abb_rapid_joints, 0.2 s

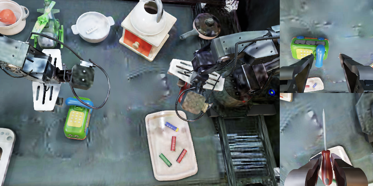R joints 6 -23 41 0 71 -61, -24 -250 141, 0 1 -100, -37 -93 -1, 16. L joints -8 -1 23 6 57 -9, -36 109 130, 5 -19 -98, 100 -6 7, 52. Camera -253 3 713, 33 -18 -92, -7 -98 17
T_ROB_R: MoveAbsJ [6.0,-23.1,41.1,0.2,70.5,-61.5], vmax, fine, tool0;
T_ROB_R: g_MoveTo 16.5;
T_ROB_L: MoveAbsJ [-7.9,-1.0,23.5,5.9,57.0,-8.6], vmax, fine, tool0;
T_ROB_L: g_MoveTo 51.9;

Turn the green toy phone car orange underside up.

T_ROB_R: g_MoveTo 0.0;
T_ROB_L: MoveAbsJ [-6.7,2.8,17.0,3.4,63.0,-4.8], vmax, fine, tool0;
T_ROB_L: g_MoveTo 51.2;
